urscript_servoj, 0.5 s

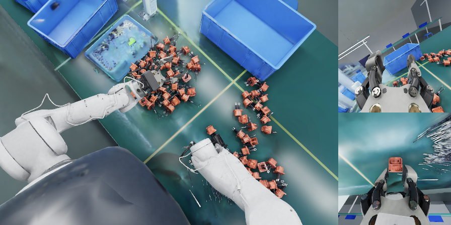R joints 17 -84 -53 -96 105 39 -6, 324 -64 41, 1 0 -100, -22 -97 0, 37. L joints 95 -58 -77 -105 89 14 23, 473 241 304, 90 -30 33, -11 -87 -48, 63. Camera 203 -10 1034, 17 19 -97, 74 -68 0
servoj([0.2929, -1.4689, -0.9300, -1.6699, 1.8289, 0.6760, -0.1011]) # right
rq_move(176) # right
servoj([1.6634, -1.0036, -1.3417, -1.8286, 1.5524, 0.2471, 0.4058]) # left
rq_move(122) # left

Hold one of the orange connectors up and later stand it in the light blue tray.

servoj([0.3559, -1.4484, -0.9095, -1.7233, 1.8531, 0.7028, -0.0983]) # right
rq_move(255) # right
servoj([1.6448, -0.9844, -1.3128, -1.7438, 1.5940, 0.2258, 0.6037]) # left
rq_move(124) # left
